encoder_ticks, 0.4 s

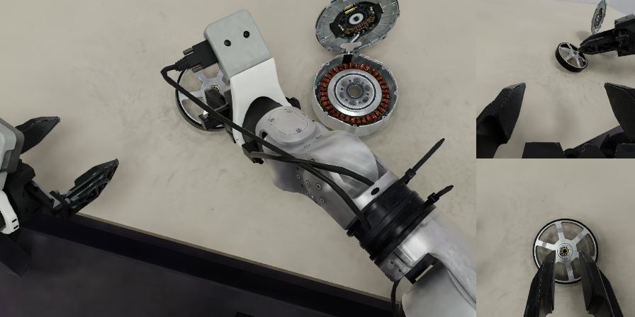R joints -61 -5 47 36 57 35 -15, 405 88 55, 65 49 -58, 58 -81 -3, 25. L joints 0 39 19 -6 -31 32 -48, 309 218 88, 77 -56 -30, -54 -83 16, 82. Camera 54 32 681, 40 4 -92, 11 -99 0
1349,1992,2580,2460,2694,2451,1874,25,2050,2494,2265,1984,1694,2413,1507,82

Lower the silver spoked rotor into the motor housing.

1348,2013,2591,2513,2675,2416,1899,25,2050,2494,2265,1984,1694,2413,1507,82
